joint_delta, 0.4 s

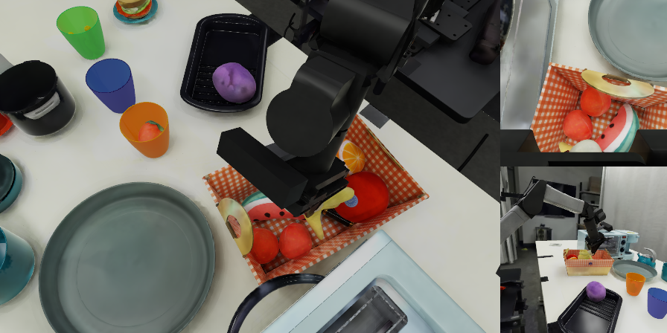R joints 14 137 123 -48 -3 15, 525 152 109, 46 16 -87, 3 -99 -17, 31. Camera 698 233 556, -31 -34 -89, -75 66 1

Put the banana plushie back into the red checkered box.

R503477436575498505489
